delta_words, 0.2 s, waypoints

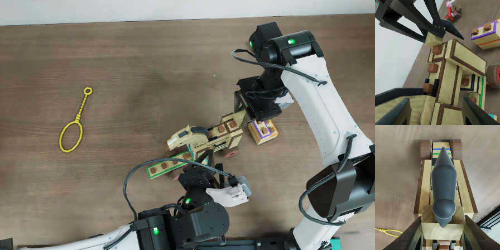R 134 701 286, -30 94 -15, 40 -2 -92, 30. L 60 684 170, 36 35 87, 45 74 -49, 43. Camera 896, 0 94 35, 100 0 0

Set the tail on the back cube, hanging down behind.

R left 3 up 16 near 5 tipaway 2 tipleft 1 close 30 L right 0 tipaway 0
